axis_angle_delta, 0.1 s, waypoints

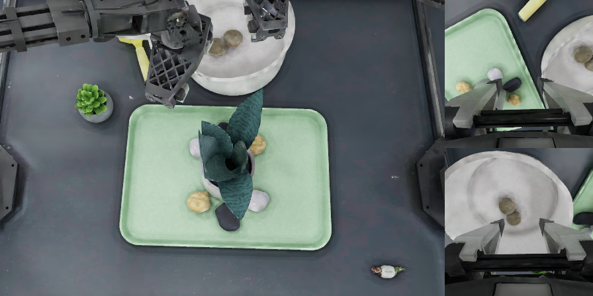R 278 -62 114, -3 11 -99, -98 -19 1, 54. L 157 54 127, -4 0 -100, 91 -40 -3, 54. Camera -152 1 791, 28 -1 -96, -1 -100 1

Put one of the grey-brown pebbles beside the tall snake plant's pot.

right position: 1.1 1.2 0.0; rotation: 0.77 -0.64 -0.05 0.9; gripper: 5.5
left position: 0.9 0.5 0.5; rotation: 0.01 -0.20 0.98 5.4; gripper: 5.4
